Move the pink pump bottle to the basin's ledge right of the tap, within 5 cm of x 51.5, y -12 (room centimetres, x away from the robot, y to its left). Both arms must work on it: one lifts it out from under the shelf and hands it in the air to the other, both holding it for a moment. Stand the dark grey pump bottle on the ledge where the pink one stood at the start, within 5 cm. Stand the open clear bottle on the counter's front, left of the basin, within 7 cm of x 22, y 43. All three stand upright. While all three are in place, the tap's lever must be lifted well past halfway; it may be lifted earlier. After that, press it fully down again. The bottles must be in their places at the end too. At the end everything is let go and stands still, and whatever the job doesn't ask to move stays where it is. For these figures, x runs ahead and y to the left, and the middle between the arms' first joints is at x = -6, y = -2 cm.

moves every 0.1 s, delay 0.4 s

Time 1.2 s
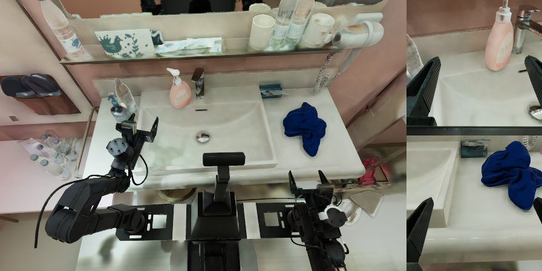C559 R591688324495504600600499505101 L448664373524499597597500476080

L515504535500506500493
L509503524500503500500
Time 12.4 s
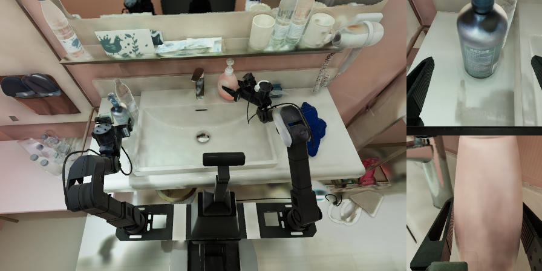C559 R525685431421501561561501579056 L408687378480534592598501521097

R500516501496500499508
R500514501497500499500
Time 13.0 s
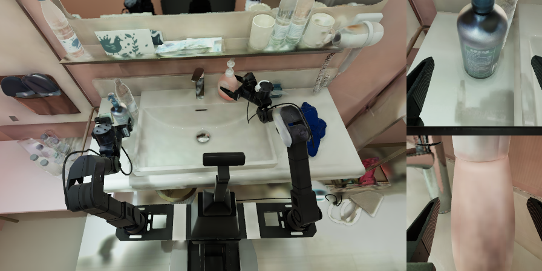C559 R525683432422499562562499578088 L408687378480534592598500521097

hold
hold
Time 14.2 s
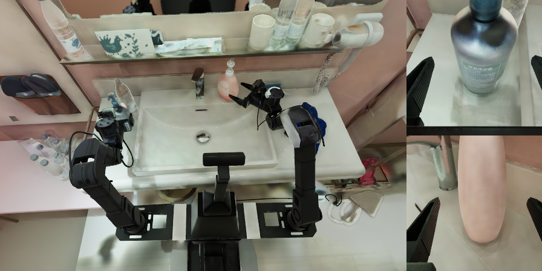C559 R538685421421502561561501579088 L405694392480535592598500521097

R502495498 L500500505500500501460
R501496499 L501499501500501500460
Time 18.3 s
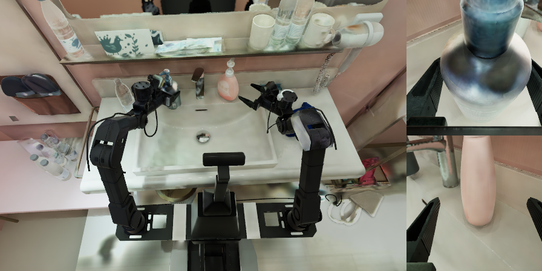C559 R544681416421501562562500579088 L467676417548531582586503449073

L504518503
L501510500
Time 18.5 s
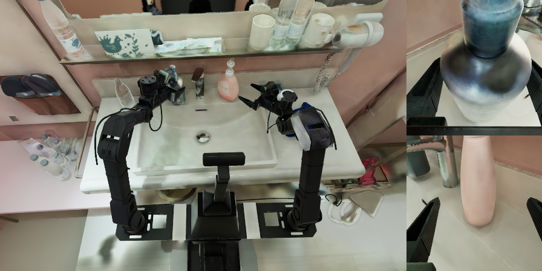C559 R544681416421501562562500579088 L470677423549530582585504448073

L501506499
L500507499498500501521
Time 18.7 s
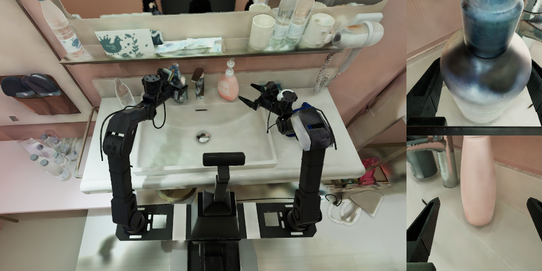C559 R544681416421501562562500579088 L472680425549531582585503448073

L501507499498500501521
L501508498497500500517
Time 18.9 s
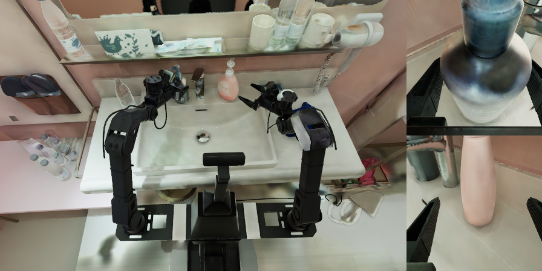C559 R544681416421501562562500579088 L472681425549530582585504448073

L501514497495501501500
L500513498496501501500
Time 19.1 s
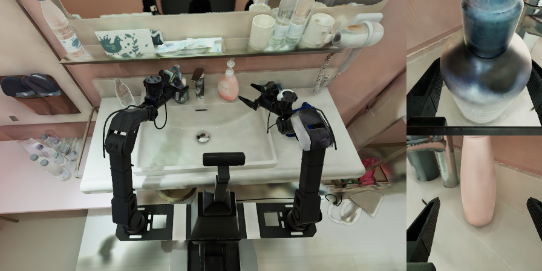C559 R544681416421501562562500579088 L472680426549529582585504448075

L499510499497500501500
L499507499
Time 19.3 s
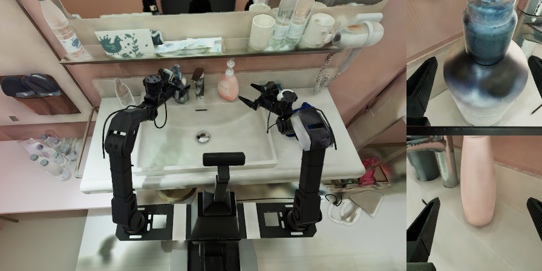C559 R544681416421501562562500579088 L473678426549527583585504448092

L500505499
L500503500
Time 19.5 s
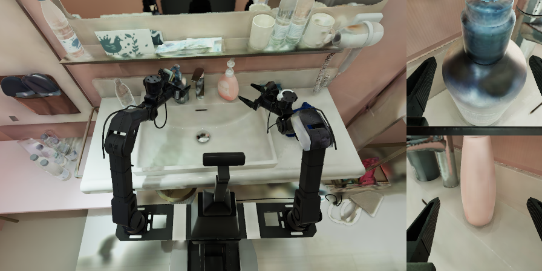C559 R544681416421501562562500579088 L473679425549528582585504448092

hold
hold
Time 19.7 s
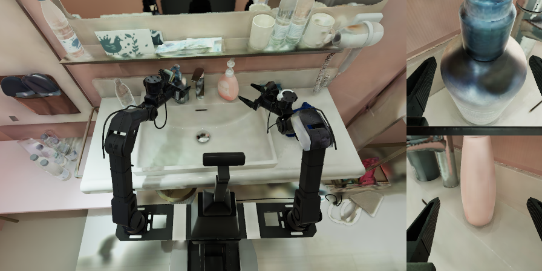C559 R544681416421501562562500579088 L473680425549529582585504448092

hold
hold
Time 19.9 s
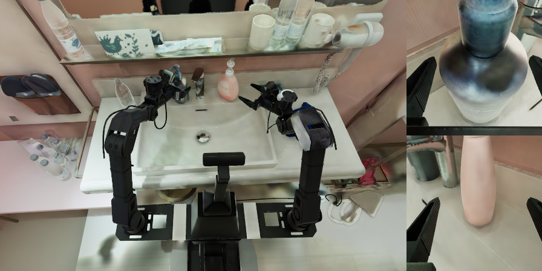C559 R544681416421501562562500579088 L473680425549530582585503448092

L493497489
L485495477499500499500
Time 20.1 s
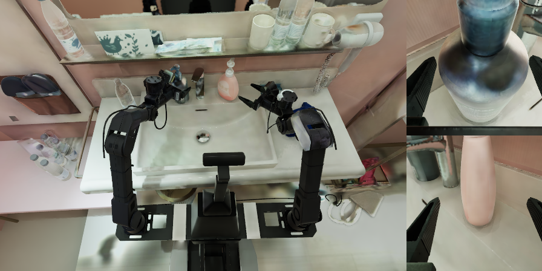C559 R544681416421501562562500579088 L473681425549530582585503448092

L472490462499498498500
L462482454501495497500
L450481456502486498500
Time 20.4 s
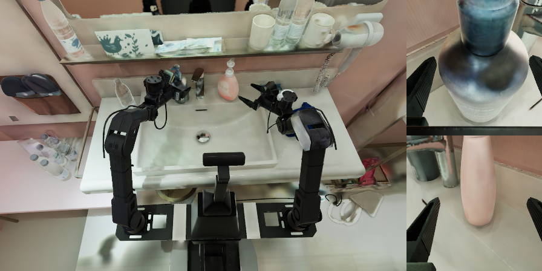C559 R544681416421501562562500579088 L472682424549531581585503447092

L441482462503478498500
L435486469503474499505
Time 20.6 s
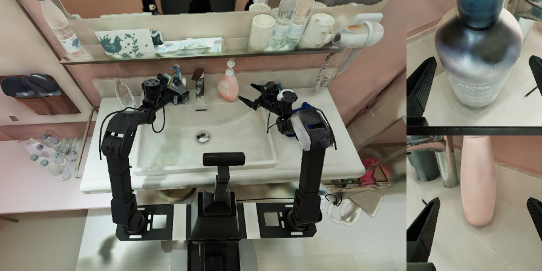C559 R544681416421501562562500579088 L468681417549532581585501448092

L433490473502472499505
L432502483500474500500
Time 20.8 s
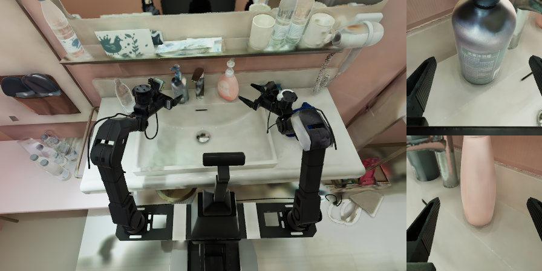C559 R544681416421501562562500579088 L459678408543531585589500455092

L432511490498477501500
L438518496496481500500
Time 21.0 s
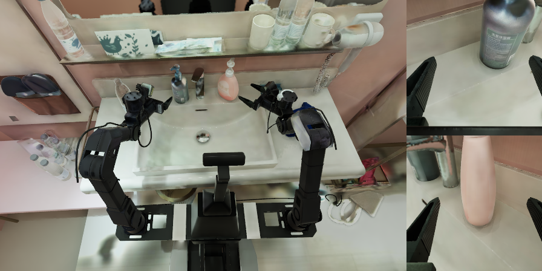C559 R544681416421501562562500579088 L447675402527529592596500472094

L447521499495484499500
L464516502497489500500
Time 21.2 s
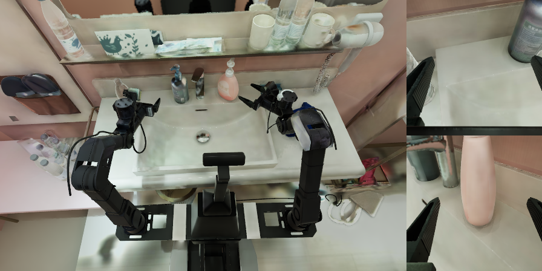C559 R544681416421501562562500579088 L434674398509528596600500490097

L477510501498493500500
L490503501
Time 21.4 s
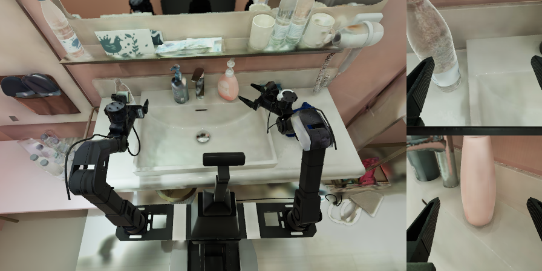C559 R544681416421501562562500579088 L421677396496531595600500504097

L496500500
hold
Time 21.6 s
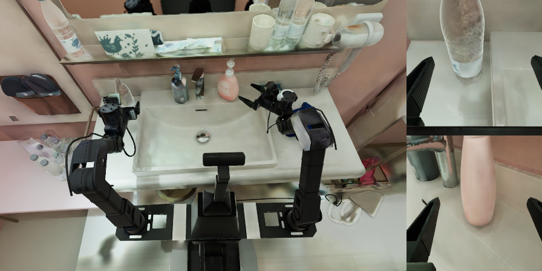C559 R544681416421501562562500579088 L413681396488534593599500513097

hold
hold
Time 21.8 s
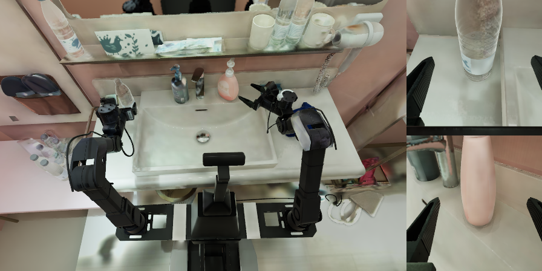C559 R544681416421501562562500579088 L411682396486535593599500515097

hold
hold
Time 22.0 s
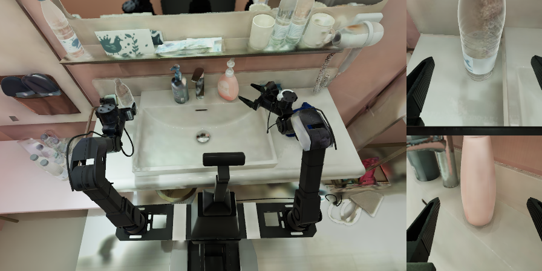C559 R544681416421501562562500579088 L411682396486535593599500515097

L498504510
L497509519
L496515529
L496515534501501500500
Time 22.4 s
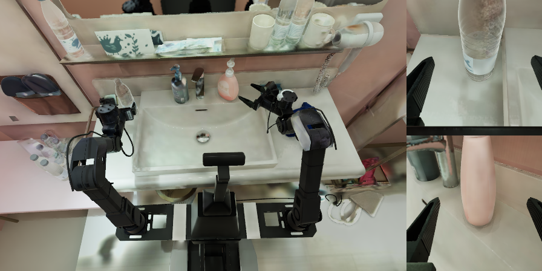C559 R544681416421501562562500579088 L411682396486534593599500515097

L496511534
L496508532
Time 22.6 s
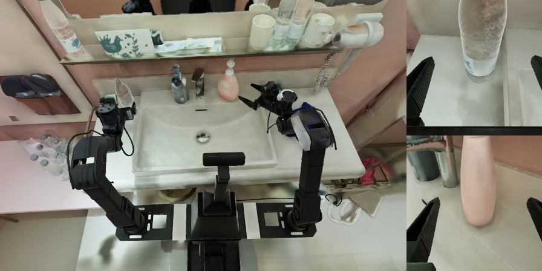C559 R544681416421501562562500579088 L410684399486535593599500515097

L498503526
L498502521
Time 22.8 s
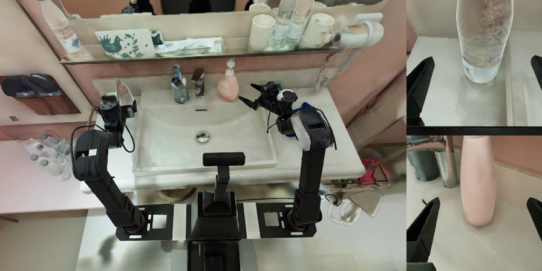C559 R544681416421501562562500579088 L409687406486534593599500515097

L500502512500500500460
L500501505500500500460
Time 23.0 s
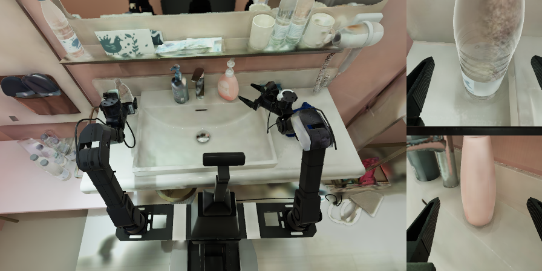C559 R544681416421501562562500579088 L408689412486534593599500515097

L501500501500501500460
L501499501500501500460
